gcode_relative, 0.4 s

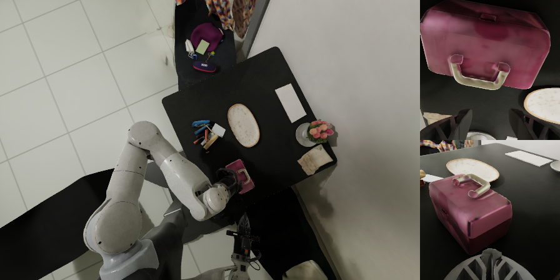R 344 -59 107, 55 73 -41, 80 -60 0, 0. L 388 120 169, 55 -1 -83, -17 98 -13, 32. Camera 316 275 940, 4 6 -100, 91 -42 1

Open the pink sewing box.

T2 G91 G1 X-1.4 Y-3.8 Z-2.1 A2.1 B0.0 C-1.2 S32.0
